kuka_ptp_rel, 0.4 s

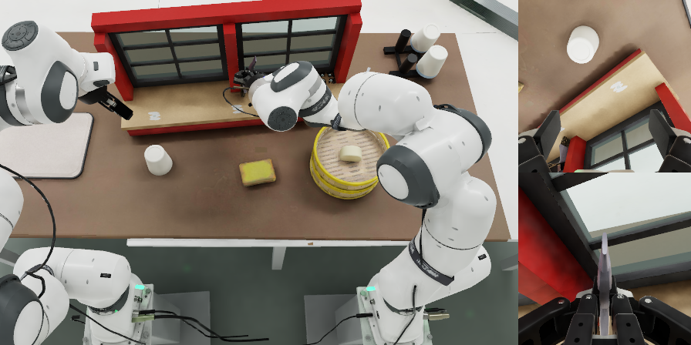R joints 18 18 15 -110 -111 162 140, 620 16 156, 83 25 -49, 9 -94 -32, 11. L joints -9 -38 1 -139 -8 114 34, 407 349 275, 20 -15 -97, 59 81 0, 88. Camera -175 -22 1135, 42 1 -91, 0 -100 -1

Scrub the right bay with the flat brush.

R: PTP_REL {A1 -5.33, A2 -3.49, A3 -0.61, A4 -3.96, A5 -7.83, A6 6.19, A7 5.65}
R: GRIP(0.4)
